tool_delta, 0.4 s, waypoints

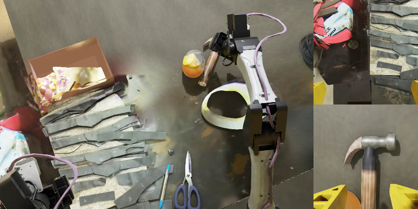R 224 1187 669, -12 86 49, 90 30 -32, 47. L -278 960 148, -19 88 44, 92 0 39, 94. Camera 1275, 0 93 36, 100 0 0

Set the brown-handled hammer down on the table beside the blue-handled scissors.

R502501558497500505499
